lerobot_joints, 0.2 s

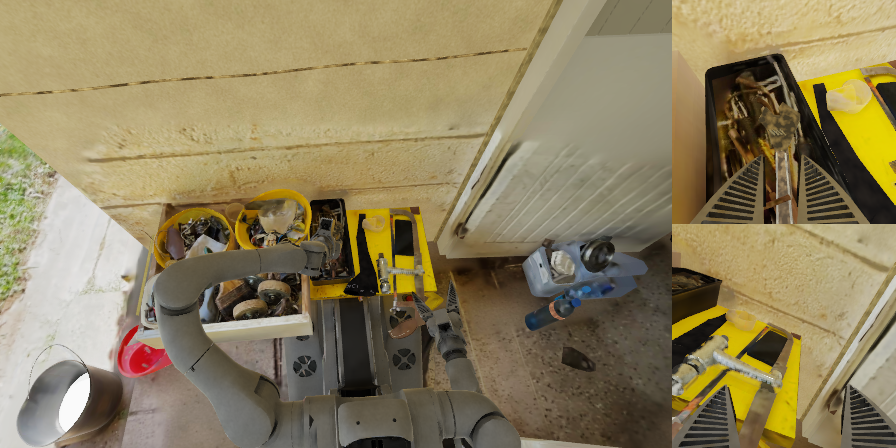R joints -156 6 7 -168 -22 -25 17, 361 -267 102, 93 -1 -38, 12 -93 33, 118. L joints -39 42 132 -124 -143 9 46, 565 58 106, 55 -17 -82, -30 -96 0, 36. Camera 5 53 1199, 50 -1 -87, -6 -100 -2
{"right_j1.pos": -155.8, "right_j2.pos": 5.7, "right_j3.pos": 6.6, "right_j4.pos": -168.4, "right_j5.pos": -21.5, "right_j6.pos": -24.6, "right_j7.pos": 17.3, "right_grip.pos": 99, "left_j1.pos": -39.1, "left_j2.pos": 41.9, "left_j3.pos": 132.0, "left_j4.pos": -124.4, "left_j5.pos": -143.3, "left_j6.pos": 9.5, "left_j7.pos": 45.8, "left_grip.pos": 30}

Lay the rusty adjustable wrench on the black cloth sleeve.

{"right_j1.pos": -155.8, "right_j2.pos": 5.7, "right_j3.pos": 6.6, "right_j4.pos": -168.4, "right_j5.pos": -21.5, "right_j6.pos": -24.6, "right_j7.pos": 17.3, "right_grip.pos": 99, "left_j1.pos": -39.9, "left_j2.pos": 41.2, "left_j3.pos": 133.2, "left_j4.pos": -124.5, "left_j5.pos": -143.5, "left_j6.pos": 8.8, "left_j7.pos": 44.9, "left_grip.pos": 31}
